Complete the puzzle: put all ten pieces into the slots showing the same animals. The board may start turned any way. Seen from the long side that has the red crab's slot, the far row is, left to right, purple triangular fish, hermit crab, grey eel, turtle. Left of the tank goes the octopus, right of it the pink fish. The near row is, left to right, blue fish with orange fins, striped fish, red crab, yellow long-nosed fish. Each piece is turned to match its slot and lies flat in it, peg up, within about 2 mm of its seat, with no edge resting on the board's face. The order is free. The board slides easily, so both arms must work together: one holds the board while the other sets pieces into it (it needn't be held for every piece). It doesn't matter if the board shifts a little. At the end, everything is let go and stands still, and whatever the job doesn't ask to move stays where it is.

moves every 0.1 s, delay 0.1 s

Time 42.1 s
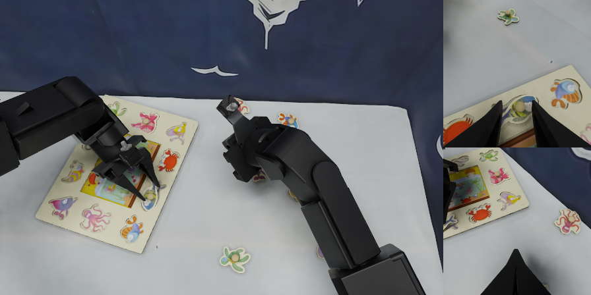C561 R499669346447571547567500575000e570657263 L465680326557564449433501426034e399605307

L499510495
L498508496
L499506495
L499505495499499500465
L500505495499499500465
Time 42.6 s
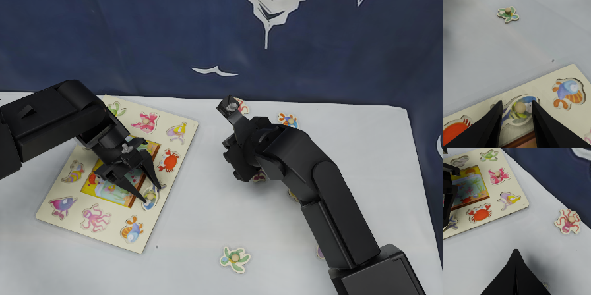C561 R499669346447571547567500575000e570657263 L465682326557565449433501426027e400606307

L500504495498499499481
L499504495498499499489
L500503495498499499489
L499503497499499500489
L499503497
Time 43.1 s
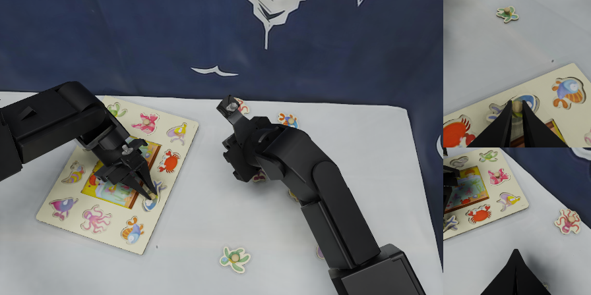C561 R499669346447571547567500575000e570657263 L465682325558564449433501425011e400606307

L499504497
L499503497
L499503497
L499503497
L499503497
L499504497
L499503497
L499503497499500500514
L499503497499500500511
L499503498499499500508
hold
L499499502
L499499502
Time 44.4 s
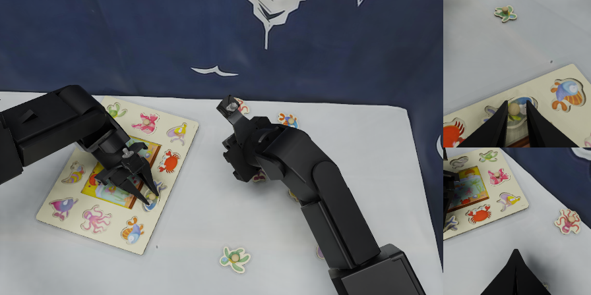C561 R499669346447571547567500575000e570657263 L465684324558563448433500425021e400607306

L501499500
L503499499
L502500498
L502500498
L502501497500501499478
L502500498501501499478
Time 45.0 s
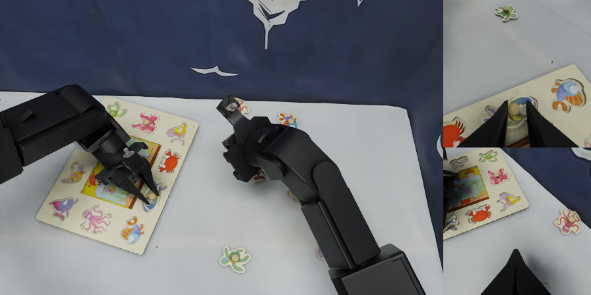C561 R499669346447571547567500575000e570657263 L465683324558564449434499425016e400607306

L501501497500501500489
L501501497500501500489
L501501497500501500489
L500501498
hold
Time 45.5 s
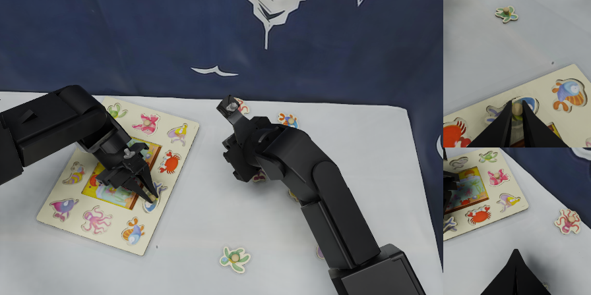C561 R499669346447571547567500575000e570657263 L466683324558563449434500425012e400608306

hold
hold
L500500500500500500515
L500500500500500500515
L500500500500500500512
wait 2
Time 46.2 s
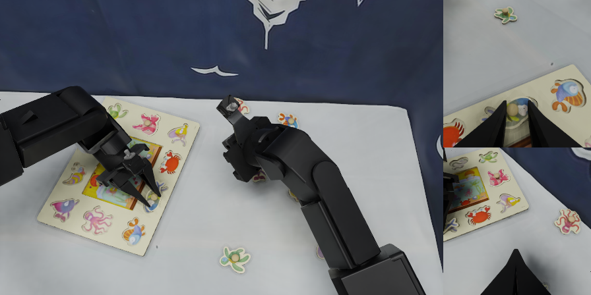C561 R499669346447571547567500575000e570657263 L466684323558563448434500425024e399607306

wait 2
L496494503
L493487506
L481478517
L472471529
L479479525503499502500
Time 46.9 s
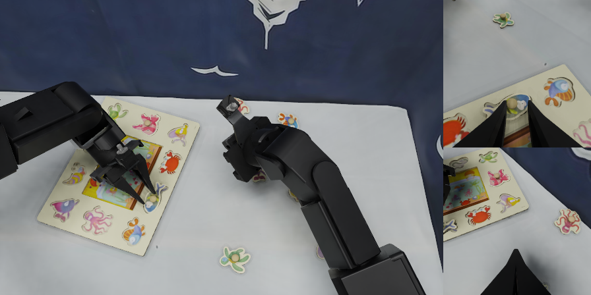C561 R499669346447571547567500575000e570657263 L462679325558561447432500426025e398605307

L488493513502498503500
L497499501
L498500501
L498499501
L498499502
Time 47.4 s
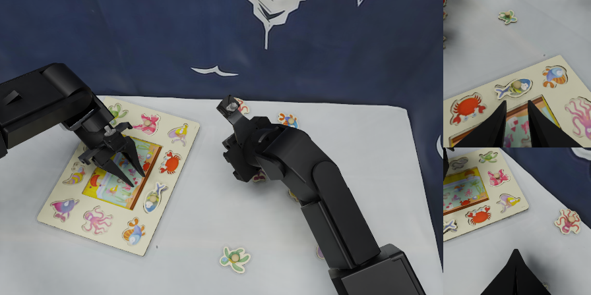C561 R499669346447571547567500575000e570657263 L459676330557564449433500426025e398599308

L499498502
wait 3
L497490504501501501510
L495482508502503502510
L492477517506508504505
L491479520508512506500
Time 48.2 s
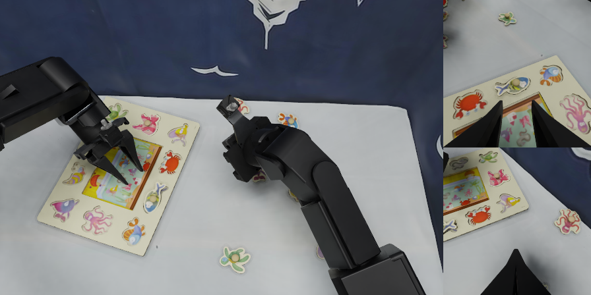C561 R499669346447571547567500575000e570657263 L455671333553567448431499428034e399596309

L501492509507512505500
L512506499506511505500
L513513490502507503500
L514511487500504500500
L512510487
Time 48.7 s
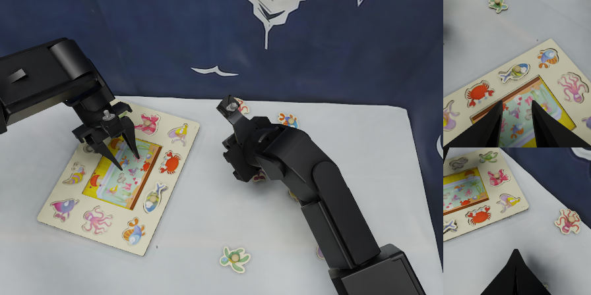C561 R499669346447571547567500575000e570657263 L455671336543575449423500436034e402590312

L513507488499502498500
L512502493
L512501494
L512503493
L513504492
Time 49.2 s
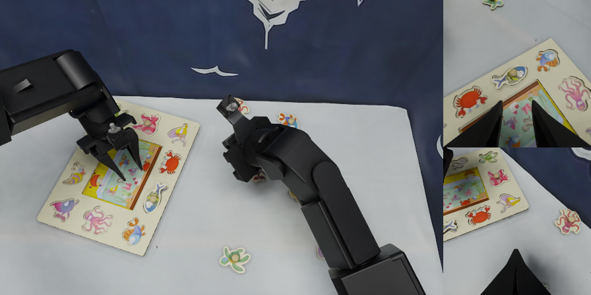C561 R499669346447571547567500575000e570657263 L456674333542575448423499436034e402593312

L512503492
L511500494500502498500
L511499496500502498500
L510498497500502498500
L510498497500502498500
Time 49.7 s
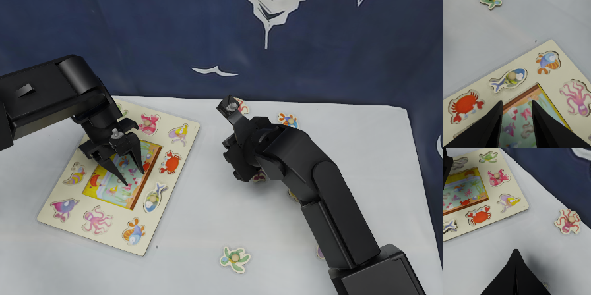C561 R499669346447571547567500575000e570657263 L457676331541575448423498436034e402595311

L510499497
L510499497
L508499497
L504500498
hold
hold
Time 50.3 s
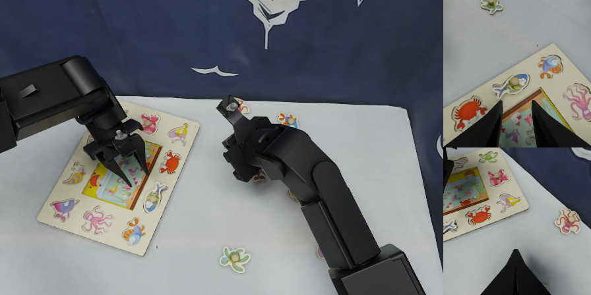C561 R499669346447571547567500575000e570657263 L459675331542574447422500438034e402596312

hold
L505504496
L508507492
L511507489
L509505491
L506503495
L504502496
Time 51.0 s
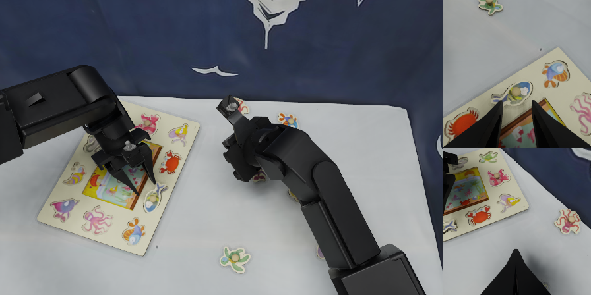C561 R499669346447571547567500575000e570657263 L463678327541574447422500438034e403599311

L504503496
L505504495
L506504494
L504502495
L502500498
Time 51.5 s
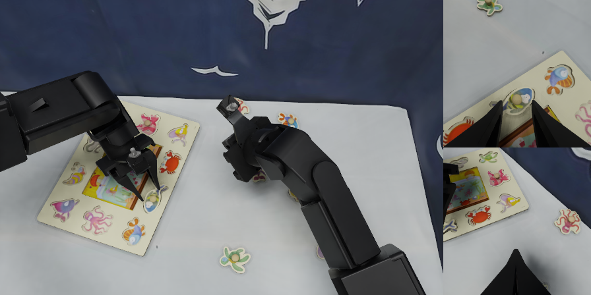C561 R499669346447571547567500575000e570657263 L464680325541574447422500438034e403601310

L501499500
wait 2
L502501498
L504503496
L504503495
L503504496
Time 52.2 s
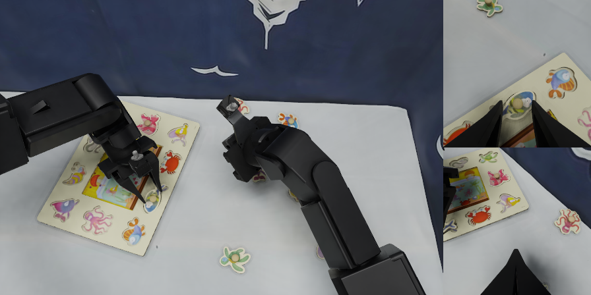C561 R499669346447571547567500575000e570657263 L466681324542574447422500438034e403602310

L502505499
L500506500
L498506500
L496505501
L496504502
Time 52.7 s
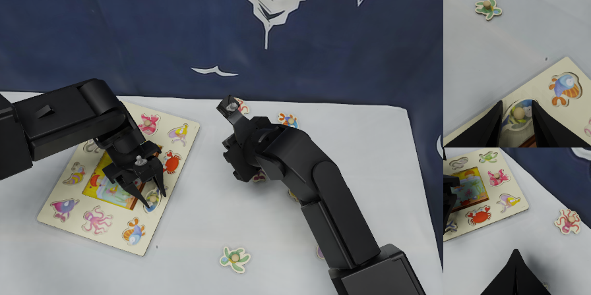C561 R499669346447571547567500575000e570657263 L467682323542573447421500439034e403604310

L495504502500499501466
L496504502500499501466
L496503501500499501481
L497502501500500501489
L497502500500500501489e501497502
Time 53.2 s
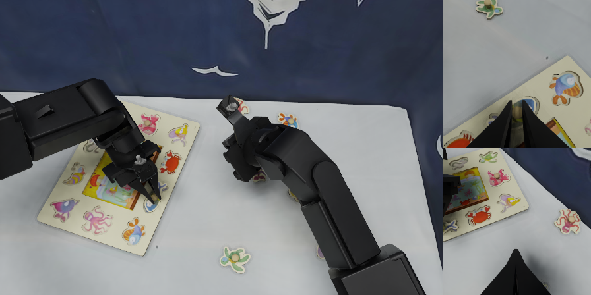C561 R499669346447571547567500575000e570657263 L467683323543573447422501438012e403604310

L498502501500500501489
L497501501
L497501501
L497501501
L497501501
L497501501
L497501501
L497501501
L497501501
L497497501
L497492501
L497488500
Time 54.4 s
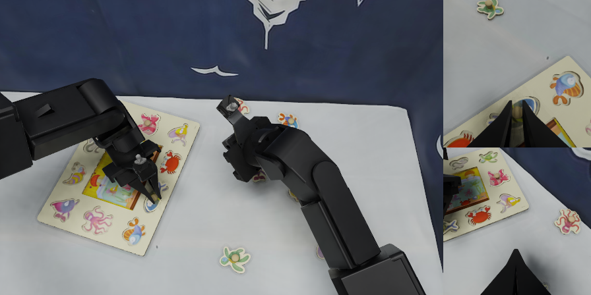C561 R499669346447571547567500575000e570657263 L467683324543573447422500438012e404603310

L499483500
L503479510505503497490
L506479520509505496490
L506483525512507496490
L507487522511507496490
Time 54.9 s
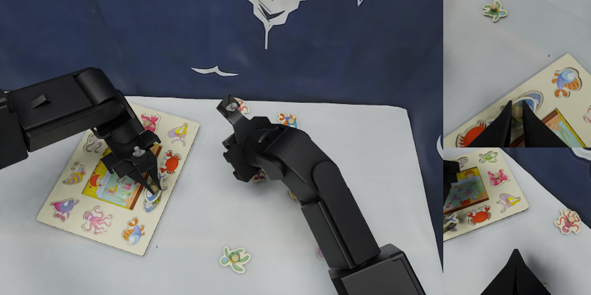C561 R499669346447571547567500575000e570657263 L468677328543576451420507441012e403600311

L506493512507506498490
L504497507507506498490
L502499505509506497490
L498500498505504498490
L495500491
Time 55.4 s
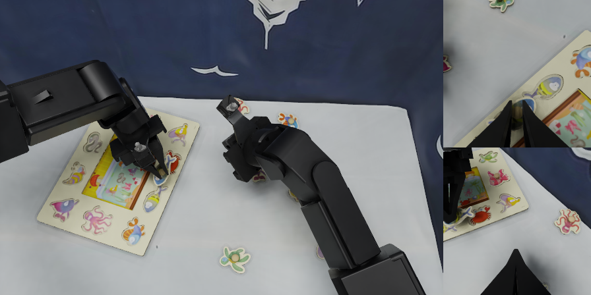C561 R499669346447571547567500575000e570657263 L471677334543580458416520450012e404597312

L493501492
L496502491
L497502490
L496501490
L495501491
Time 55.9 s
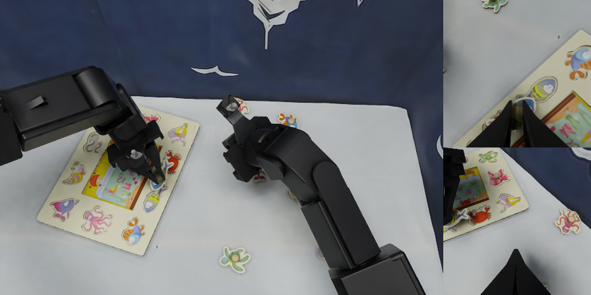C561 R499669346447571547567500575000e570657263 L469678331542581459415520451012e402598311

L497500493
L499499495
L500497496
L500497497
L500497497
L500497497
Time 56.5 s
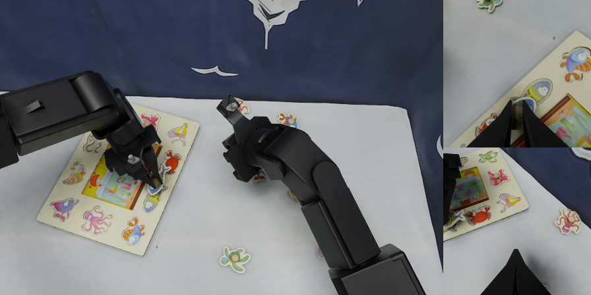C561 R499669346447571547567500575000e570657263 L468679330542581458415519451012e401599310

L499498498
L499498499
hold
hold
hold
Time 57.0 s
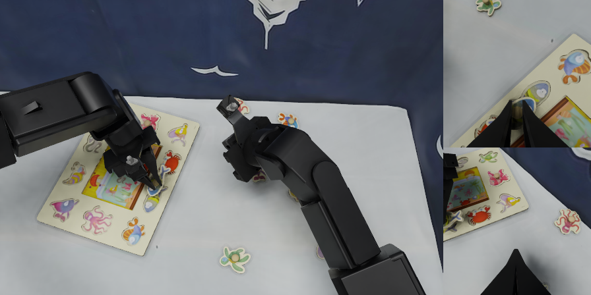C561 R499669346447571547567500575000e570657263 L468679329542580458415519451012e400599310

hold
L499501496
L499503493
L499504492
L500506490
L500505491
L500504491
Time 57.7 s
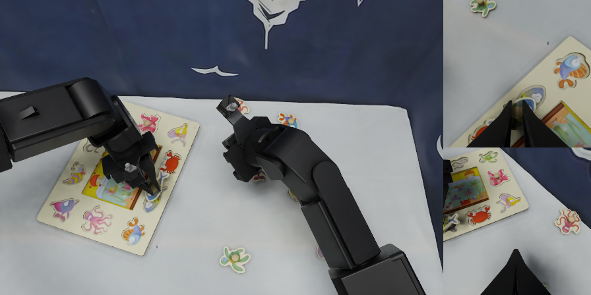C561 R499669346447571547567500575000e570657263 L467680326542581458415519452012e399599309

L501503494
L501502496
L501501498
hold
hold
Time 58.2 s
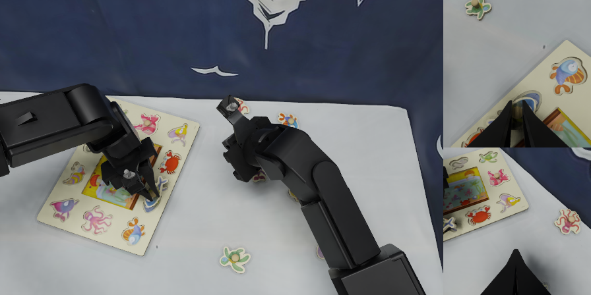C561 R499669346447571547567500575000e570657263 L466681324542580458415519452012e398600308

hold
hold
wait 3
L500501498
L499502497
L499503495
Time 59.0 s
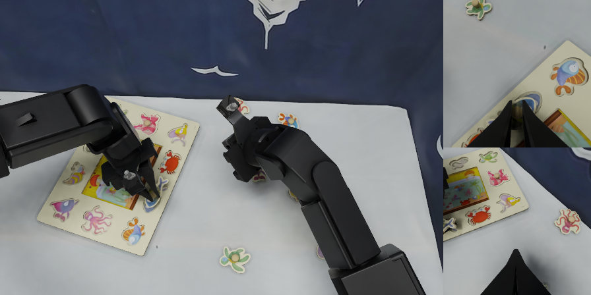C561 R499669346447571547567500575000e570657263 L467681324542580458415519451012e397601307

L499503496
L498503495
L498503494
L498504494
L498504495
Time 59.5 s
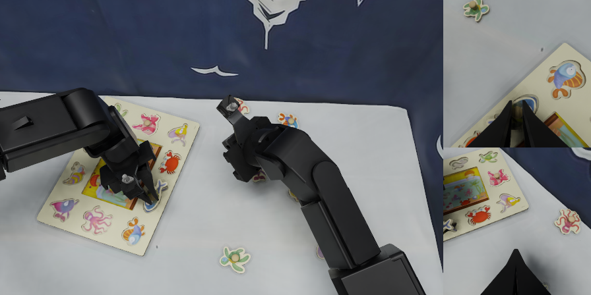C561 R499669346447571547567500575000e570657263 L466681323543580458415520451012e396601307

L498504495
L498504496
L499504496
L499504496
L499504496
L499504497
L499503498
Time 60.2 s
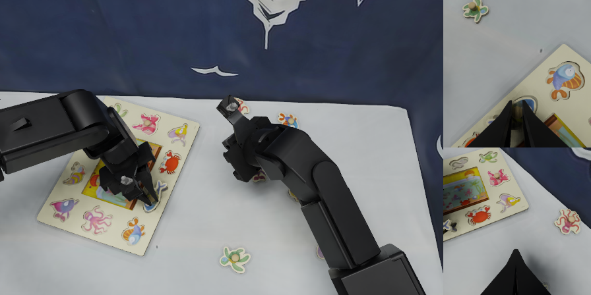C561 R499669346447571547567500575000e570657263 L466681322543580459415520451012e396601306

L500502498
L500502498
L499503496
L498505494
L498505494
L498505494
L497505494
L498505495
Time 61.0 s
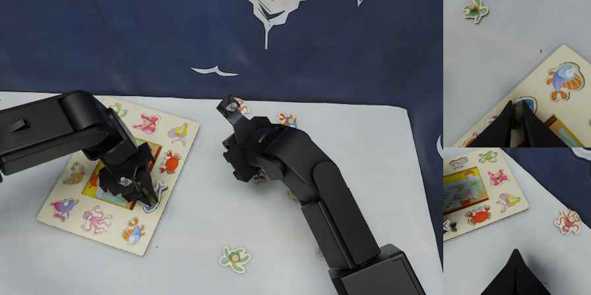C561 R499669346447571547567500575000e570657263 L466681322544580459415521451011e395602306

L497505495
L497505496
L498505496
L497505496
L498505496
L498505496499500501515
L498505496499500501515
L498504496499500501512
L498498502
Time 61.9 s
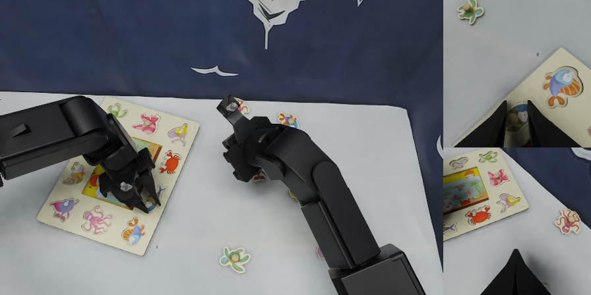C561 R499669346447571547567500575000e570657263 L466683320543580458415520451024e395603305

L499496505
L499497504
L499497504
L498491506
L496485508
L491479518
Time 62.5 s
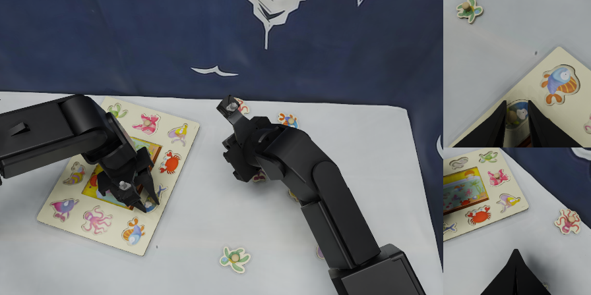C561 R499669346447571547567500575000e570657263 L465682321543580458415519451025e395602305

L486476525
L488487522
L492498512
L497504501
L498504500
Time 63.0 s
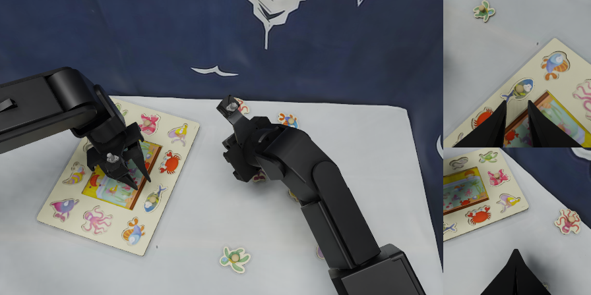C561 R499669346447571547567500575000e570657263 L462674328543580458415520451025e394595307

L499503500
L500503499
L500502499
hold
hold
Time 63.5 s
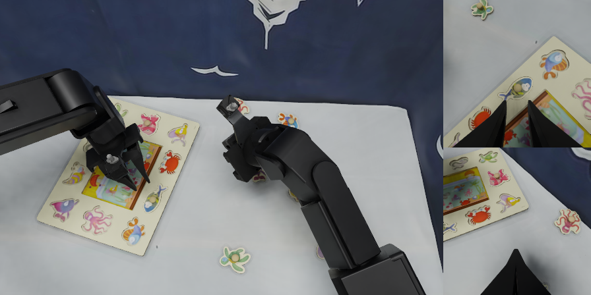C561 R499669346447571547567500575000e570657263 L461675328543580458415520451025e395594308

hold
L496491506496499500510
L491481512492497501510
L486480525491494504505
L488480531490493503500
L492491523494495503500
L497503512494495504500
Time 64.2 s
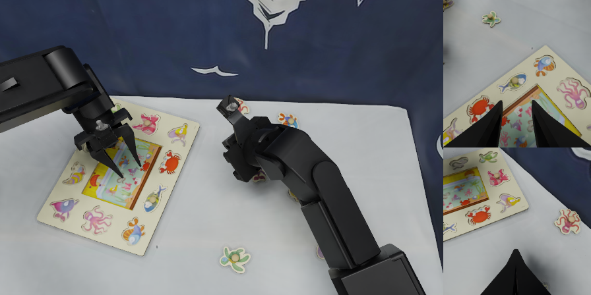C561 R499669346447571547567500575000e570657263 L456669333545572447418508443034e399590311

L503508503491494502500
L509510500495497501500
L510510495
L509507492
L510504493
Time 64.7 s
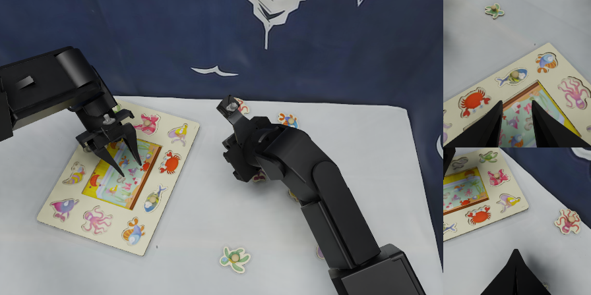C561 R499669346447571547567500575000e570657263 L456673334544570444422500438034e404592313

L510500495
L511500494
L513499494
L514500493499501497500
L514499494499501497500
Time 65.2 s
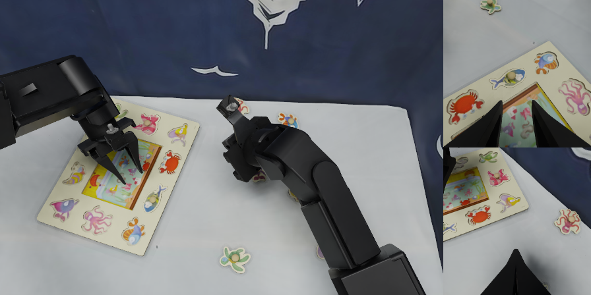C561 R499669346447571547567500575000e570657263 L456676331544570444422498437034e404594313

L512497497
L512495498500501497500
L510494499
L510494499500501497500
L510495499
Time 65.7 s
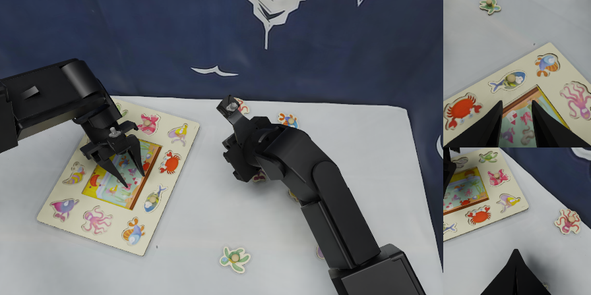C561 R499669346447571547567500575000e570657263 L457677331544570443422498437034e404595312

L509495499
L508496499
L505497499
L503498500
hold
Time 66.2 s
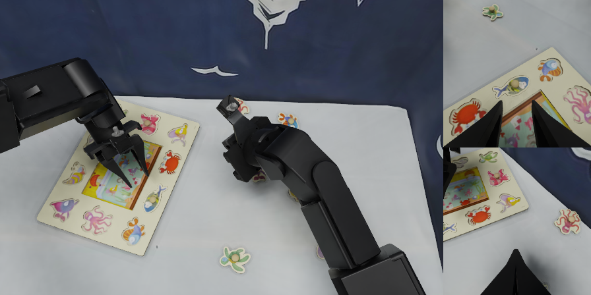C561 R499669346447571547567500575000e570657263 L459676330545569443422500438034e404595313

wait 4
R504493489500503500500 L508493504500495500500
R508487479500506500500 L517486509500490500500
R508488468502507502500 L522487510501489499500
R510494464502508501500 L523493508500489499500
R511498462501509501500 L521497506499489498500
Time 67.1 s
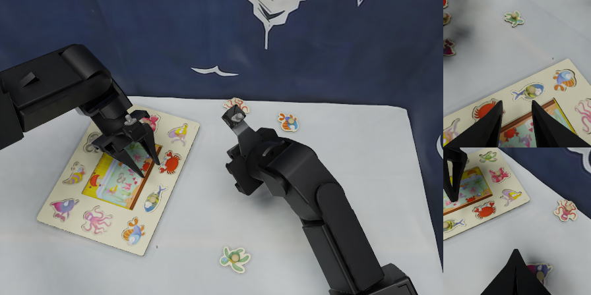C561 R502666338452571551573500568000e570660255 L466671334551570450431499428034e403597312

R507496476501505501500 L513500505500493499500
R507496477501505501500 L511500508500492499500e502505500
R511496474502509500500 L515500510499489500500e503506500
R511501461500509501500 L516501513501488502500
R506502470499505501500 L513499508499491499500
